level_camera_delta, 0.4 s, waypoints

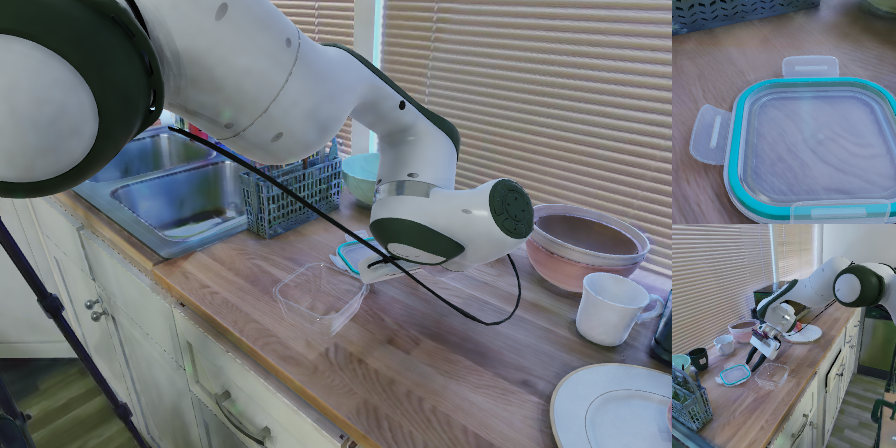R 108 444 644, -26 71 66, 93 0 38, 67. Camera 465, 0 47 88, 100 -1 0

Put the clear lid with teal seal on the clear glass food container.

R497497500501498501501
